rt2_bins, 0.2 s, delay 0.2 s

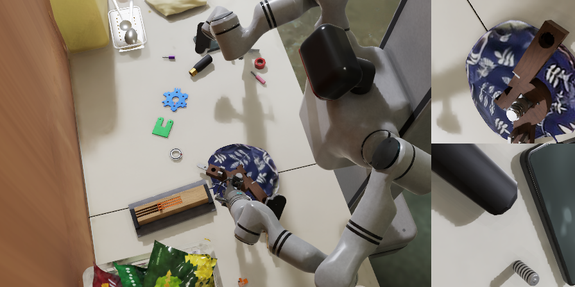R 120 -471 24, -39 -33 -86, -27 -85 45, 5. L 294 44 101, 0 -61 -79, 50 68 -53, 36. Camera 436 542 1385, -9 -44 -89, -98 21 0

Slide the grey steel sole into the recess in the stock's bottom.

0 128 128 135 128 128 128 255 128 128 128 128 128 128 113
